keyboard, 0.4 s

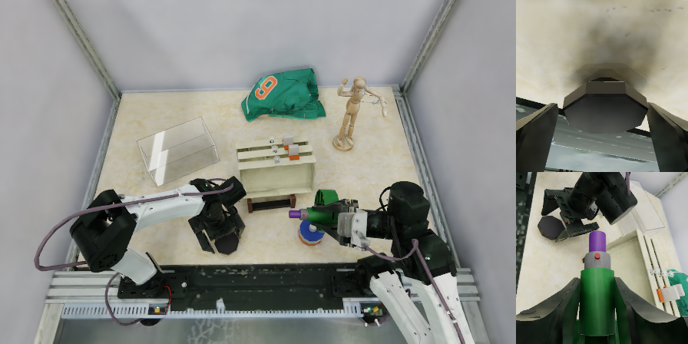R 112 675 268, -97 19 18, 6 -53 85, 32. L -129 924 290, 0 100 -1, 86 0 51, 84. Camera 952, -3 87 50, 100 3 0

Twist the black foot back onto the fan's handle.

R> x32 L> x41
